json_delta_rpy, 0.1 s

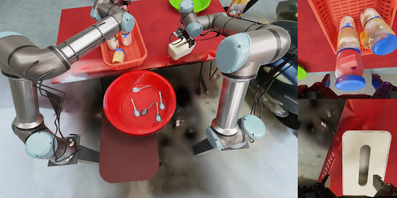R 656 -324 124, 12 -23 -97, 89 45 0, 88. L 794 115 341, 69 0 -73, 2 100 1, 88. Camera -154 3 928, 44 -2 -90, -8 -100 -1

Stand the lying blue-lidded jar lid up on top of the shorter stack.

{"left": {"position": {"x": -3.8, "y": 0.1, "z": 4.5}}}
